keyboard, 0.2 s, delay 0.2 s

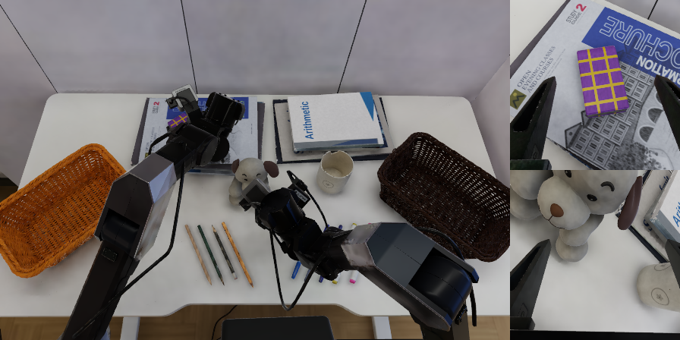R 54 767 376, -20 53 83, 68 -53 51, 97. L -149 750 547, -42 55 72, 86 0 51, 84. Camera 873, 1 87 49, 100 -2 0

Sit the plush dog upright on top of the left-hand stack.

R> a12 f2 i1 e8 j11 L> x1
